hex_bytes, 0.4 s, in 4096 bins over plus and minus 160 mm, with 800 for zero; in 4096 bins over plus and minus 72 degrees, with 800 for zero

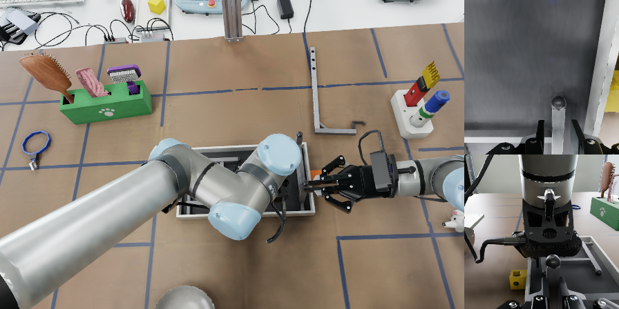R 140 673 213, -96 27 2, 2 -1 100, 13. L -50 772 211, -33 94 -1, 1 0 -100, 29. Camera 813, -5 91 41, 100 6 0

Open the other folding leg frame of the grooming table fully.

8007FB8018027FD7FEFFA8008037F48018037FCFFA
